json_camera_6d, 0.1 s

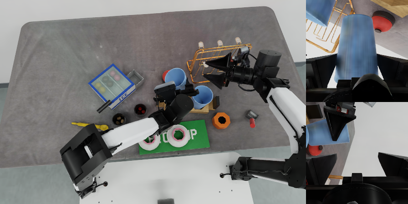R 194 -115 654, -93 -22 29, -18 -42 -89, 82. L 99 -79 730, 18 -74 65, -89 15 42, 75. Camera 796, -1 -35 -94
{"right": {"position": [0.194, -0.115, 0.654], "rotation": [-0.313, 0.883, -0.349, -0.178, -0.416, -0.892], "gripper": 0.082}, "left": {"position": [0.099, -0.079, 0.730], "rotation": [0.413, 0.656, 0.632, -0.892, 0.154, 0.424], "gripper": 0.075}}

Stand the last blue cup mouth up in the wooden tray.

{"right": {"position": [0.194, -0.115, 0.654], "rotation": [-0.313, 0.883, -0.350, -0.178, -0.417, -0.891], "gripper": 0.083}, "left": {"position": [0.095, -0.052, 0.738], "rotation": [0.156, 0.672, 0.724, -0.986, 0.067, 0.150], "gripper": 0.058}}
